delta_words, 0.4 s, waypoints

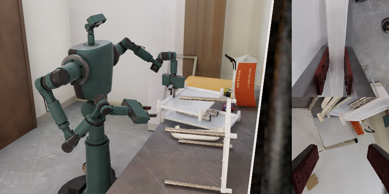R 29 662 1591, 77 27 57, -48 -34 81, 52. L 183 770 2144, -1 100 0, -87 -1 49, 14. Camera 929, 0 34 94, 100 0 0

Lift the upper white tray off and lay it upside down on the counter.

R right 18 down 54 away 83 tipaway 30 ccw 3 tipleft 20 close 1 L left 87 up 7 near 43 ccw 1 tipright 1 close 14
